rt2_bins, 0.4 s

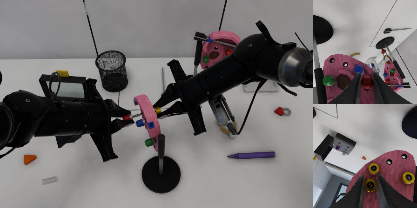R 350 -6 160, 0 75 -66, -89 -30 -34, 16. L 326 71 162, 46 -58 -67, 89 29 35, 15. Camera 2 0 623, 62 0 -78, -1 -100 -1

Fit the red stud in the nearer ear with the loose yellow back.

0 128 128 127 128 128 128 255 128 128 128 128 129 128 255
